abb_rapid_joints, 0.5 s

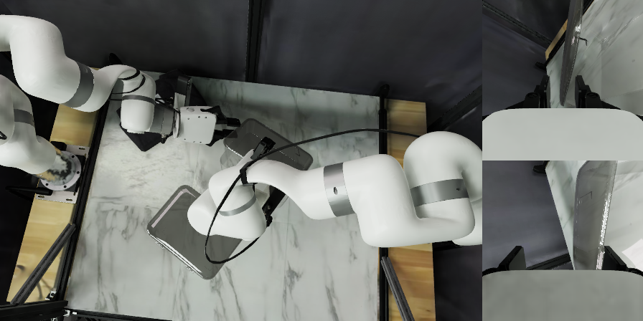R joints 14 29 -91 -38 103 -134, 61 -65 226, 72 -39 -58, -50 28 -82, 89. L joints 23 4 -32 -158 46 46, 152 20 155, 15 -94 -29, -58 16 -80, 30. Camera -250 -28 1153, 30 2 -95, 11 -99 2
T_ROB_R: MoveAbsJ [13.6,29.3,-91.3,-37.5,102.9,-133.5], vmax, fine, tool0;
T_ROB_R: g_MoveTo 88.8;
T_ROB_L: MoveAbsJ [22.9,4.1,-32.2,-158.5,46.3,45.5], vmax, fine, tool0;
T_ROB_L: g_MoveTo 30.2;

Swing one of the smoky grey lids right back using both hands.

T_ROB_R: MoveAbsJ [14.1,30.9,-92.5,-37.6,103.5,-133.2], vmax, fine, tool0;
T_ROB_L: MoveAbsJ [22.5,4.0,-32.1,-158.9,46.3,45.7], vmax, fine, tool0;
T_ROB_L: g_MoveTo 16.5;
